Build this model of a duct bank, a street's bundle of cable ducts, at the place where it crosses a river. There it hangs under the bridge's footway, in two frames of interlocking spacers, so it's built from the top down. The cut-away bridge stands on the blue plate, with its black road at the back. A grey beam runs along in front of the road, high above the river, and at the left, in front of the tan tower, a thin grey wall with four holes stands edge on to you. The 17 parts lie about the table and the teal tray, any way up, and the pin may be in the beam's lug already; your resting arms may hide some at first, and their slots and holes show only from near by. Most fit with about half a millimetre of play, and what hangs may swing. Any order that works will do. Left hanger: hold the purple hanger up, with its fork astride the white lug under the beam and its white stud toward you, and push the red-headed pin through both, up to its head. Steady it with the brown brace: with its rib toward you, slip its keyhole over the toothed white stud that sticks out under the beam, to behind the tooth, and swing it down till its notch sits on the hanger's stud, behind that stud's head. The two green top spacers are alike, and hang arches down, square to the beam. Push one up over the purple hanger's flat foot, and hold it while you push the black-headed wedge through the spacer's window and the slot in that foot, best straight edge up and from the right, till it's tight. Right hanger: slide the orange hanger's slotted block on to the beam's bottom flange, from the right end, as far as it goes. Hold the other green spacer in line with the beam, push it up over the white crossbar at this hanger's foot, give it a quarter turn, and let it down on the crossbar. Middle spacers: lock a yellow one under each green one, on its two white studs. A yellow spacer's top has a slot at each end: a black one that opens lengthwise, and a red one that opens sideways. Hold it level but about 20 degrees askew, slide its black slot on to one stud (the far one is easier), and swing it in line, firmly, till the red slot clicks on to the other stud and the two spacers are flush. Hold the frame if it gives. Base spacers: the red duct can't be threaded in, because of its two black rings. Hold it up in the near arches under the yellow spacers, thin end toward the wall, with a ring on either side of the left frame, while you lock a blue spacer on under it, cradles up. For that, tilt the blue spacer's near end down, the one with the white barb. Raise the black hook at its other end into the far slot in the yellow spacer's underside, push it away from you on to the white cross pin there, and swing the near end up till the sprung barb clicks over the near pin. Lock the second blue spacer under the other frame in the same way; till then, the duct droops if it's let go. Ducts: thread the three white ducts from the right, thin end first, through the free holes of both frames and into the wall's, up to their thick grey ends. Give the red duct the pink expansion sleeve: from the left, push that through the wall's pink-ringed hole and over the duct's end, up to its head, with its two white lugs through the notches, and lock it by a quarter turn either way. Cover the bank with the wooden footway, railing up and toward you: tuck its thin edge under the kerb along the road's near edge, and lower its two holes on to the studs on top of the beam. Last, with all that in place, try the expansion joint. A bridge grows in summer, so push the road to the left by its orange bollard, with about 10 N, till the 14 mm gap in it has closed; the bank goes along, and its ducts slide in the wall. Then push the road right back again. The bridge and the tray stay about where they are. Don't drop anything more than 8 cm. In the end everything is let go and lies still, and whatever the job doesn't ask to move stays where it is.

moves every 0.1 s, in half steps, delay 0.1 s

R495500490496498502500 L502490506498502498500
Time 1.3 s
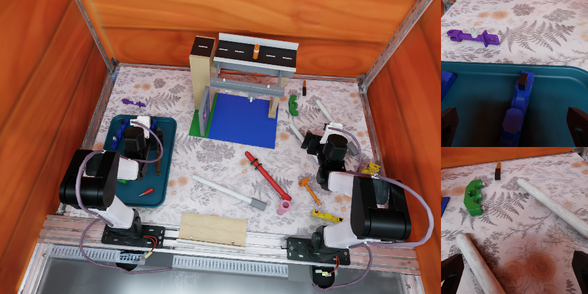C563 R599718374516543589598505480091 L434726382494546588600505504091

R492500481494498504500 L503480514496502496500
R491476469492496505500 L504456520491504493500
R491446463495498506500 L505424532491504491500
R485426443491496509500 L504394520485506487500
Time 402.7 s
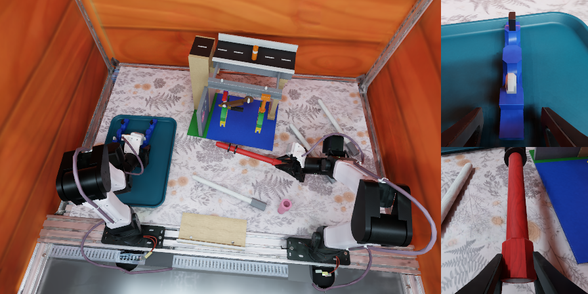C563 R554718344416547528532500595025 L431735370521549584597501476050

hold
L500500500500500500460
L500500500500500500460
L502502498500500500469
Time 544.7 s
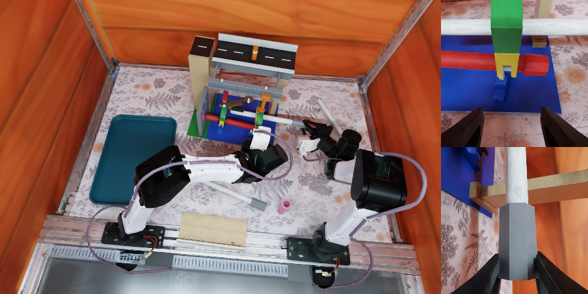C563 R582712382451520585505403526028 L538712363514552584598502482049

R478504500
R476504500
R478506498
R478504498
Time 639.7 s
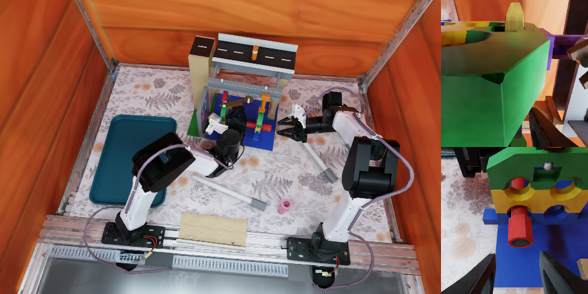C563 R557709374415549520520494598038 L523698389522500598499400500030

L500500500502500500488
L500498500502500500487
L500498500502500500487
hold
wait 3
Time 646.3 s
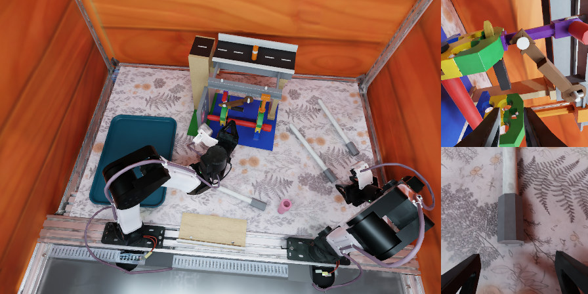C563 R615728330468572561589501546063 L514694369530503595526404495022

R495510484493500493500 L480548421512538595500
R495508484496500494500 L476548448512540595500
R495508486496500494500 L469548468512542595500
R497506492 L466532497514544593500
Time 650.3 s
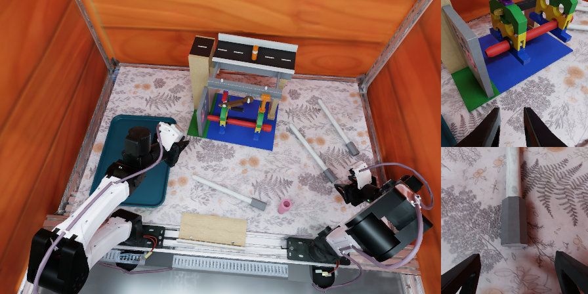C563 R614727330467572562588500547063 L477697354566542562569500427022

R487522509502500504500
R487522507
R488522505500502502500
R492522503498502498500
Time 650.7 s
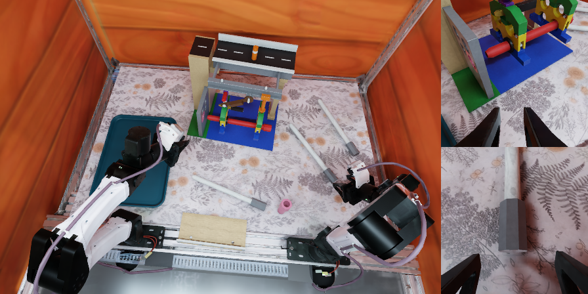C563 R614729332467571562589501547063 L477697354566542562569500427022

R492520505
R492520503
R492522503
R492522501
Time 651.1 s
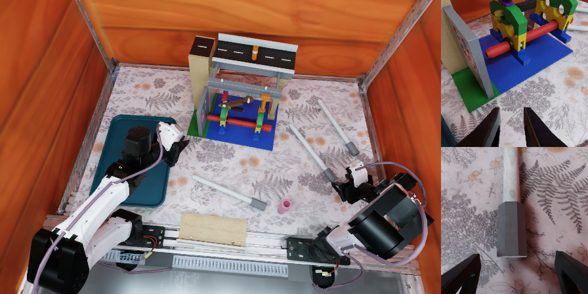C563 R613730333467571563589500546063 L477697354566542562569500428022

R490522501
R490522501
R492522501
R492522501
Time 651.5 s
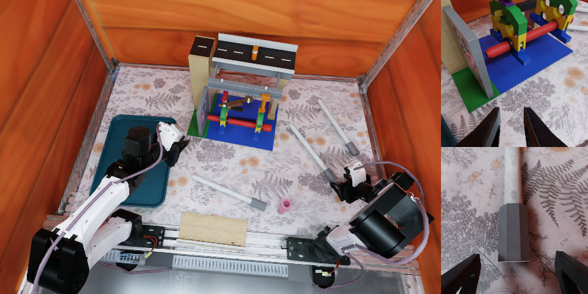C563 R612731334467571562589501546063 L477697354566542562569500428022

R494522500
R492522501
R492524501
R492524501
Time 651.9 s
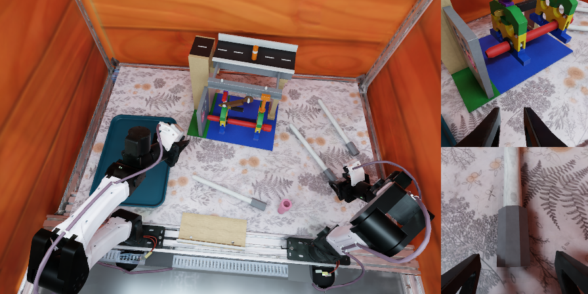C563 R612732335466570562589501546063 L477697354566542563569500428022

R494524500
R494522500
R496522500
R496520498
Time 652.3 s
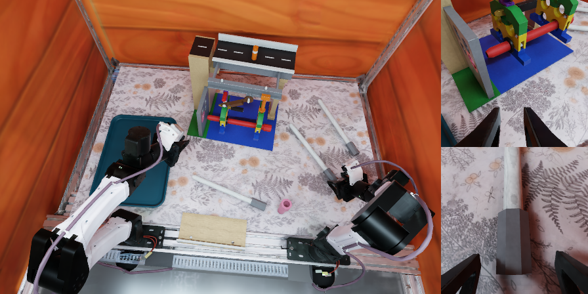C563 R611733336466570563589502546063 L477697354566542563569500428022

R496520496
R496518494496500496500
R495518492496500496500
R495518492496500496500
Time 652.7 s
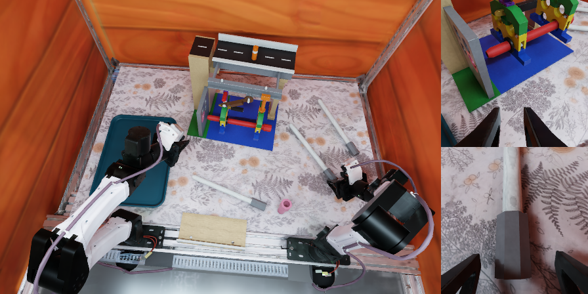C563 R611734336466570563589502546063 L477697355566542563569500428022

R495518492496500496500
R498514494
R500508498
R502504500
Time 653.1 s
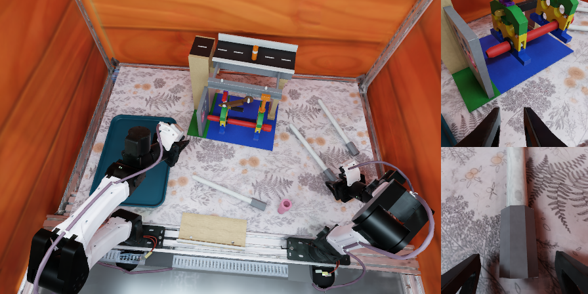C563 R610735336466571562589502547063 L477697355566542563569500428022

hold
hold
hold
hold
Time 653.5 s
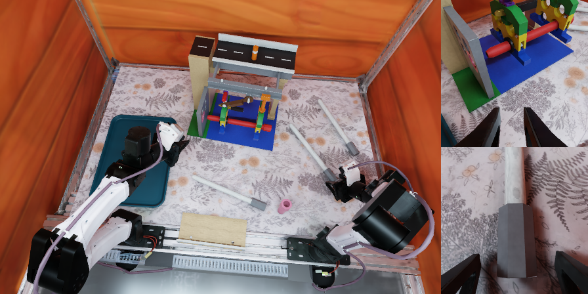C563 R611736336467572561589501546063 L477697355566542563569500428022

R500500498500500500460
R500500498500500500460
R500500500500500500460
R500498500500500500472
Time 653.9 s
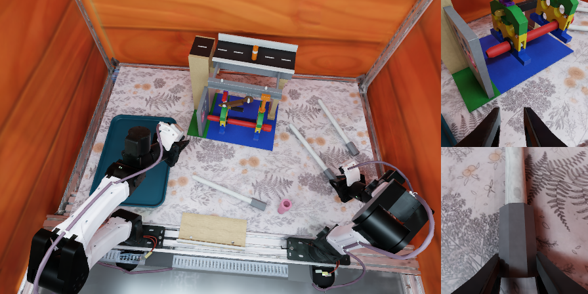C563 R610736336467572561589501546028 L477697355566542563569500428022

R500500500500500500472
R500500500500500500472
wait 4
R502482502
R504464504
R504438504
R504416506
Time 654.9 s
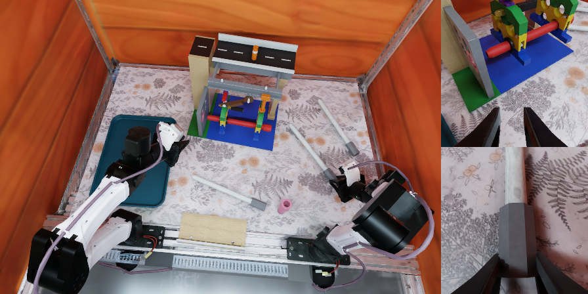C563 R610736335467572561589501546028 L477697355566542563569500428022

R505390512510498495490
R501378512514494497490
R504406522523486492490
R509434531531478487490
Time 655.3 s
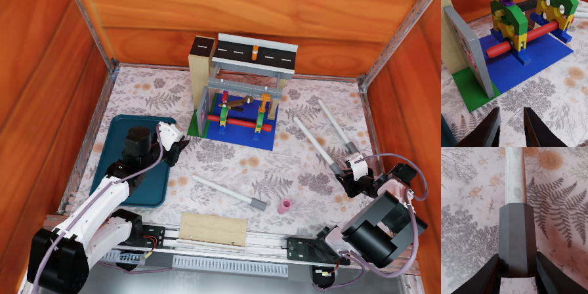C563 R612723337470572563589497546028 L477697355566542563569500428022

R505462540545468480490
R506472548556458473490
R511468563569452462490
R514466573579448455490
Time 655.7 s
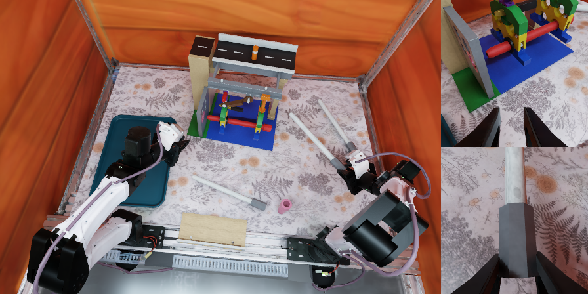C563 R612720341466566568581483557028 L477697355566542563569500428022

R523450588584448447490
R532436604589446441490
R529432612591446438490
R526428620595444438490
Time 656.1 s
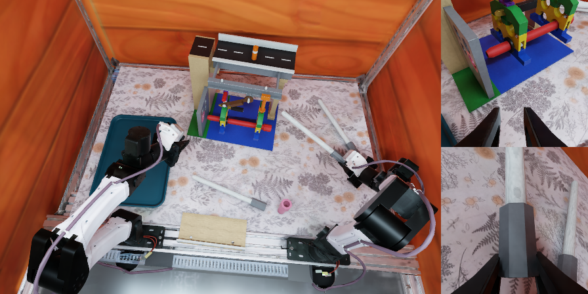C563 R615721351462551577561451562028 L477697355566542563569500428022

R518430617593446438490
R509436610591448440490
R499442588582454447490
R494448573574460452490
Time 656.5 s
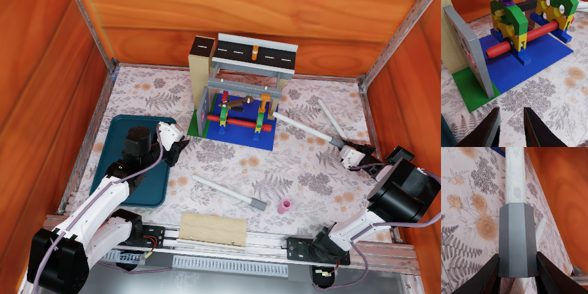C563 R617719366453533582532420551028 L477697355566542563569500428022

R494452551559468463490
R497456536548476470490
R500458524536482479490
R501462518527488486490
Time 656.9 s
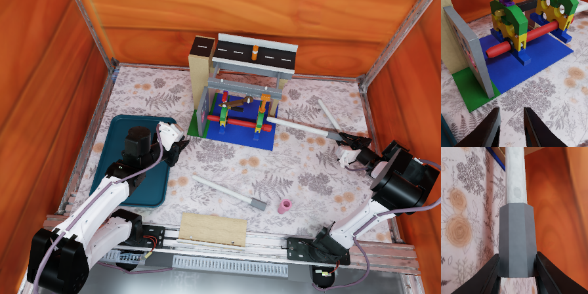C563 R616718373447523582514408536028 L477697355566542563569500428022

R501466514521490490490
R501470512515490493490
R501474510514492495490
R501476510512492495490
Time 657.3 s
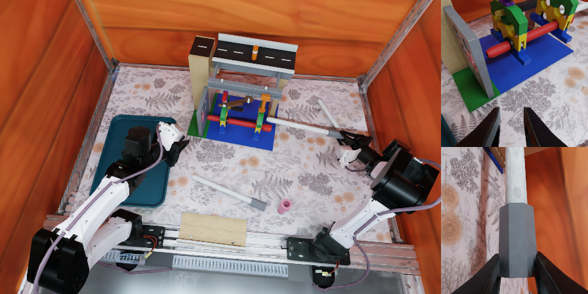C563 R616716374447521582510405531028 L477697355566542563569500428022

R501480508510494497490
R500486506506494498490
R500494502
hold
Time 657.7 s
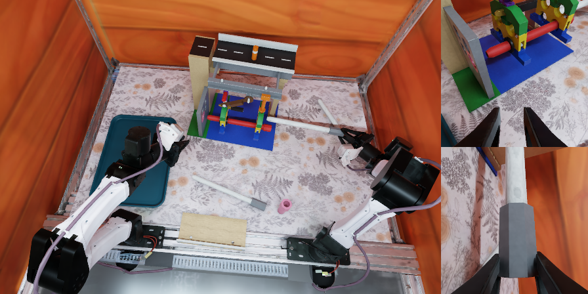C563 R616714375445518581508404527028 L477697355566542563569500428022

R498506498
R498508498
R498508498
R500506498
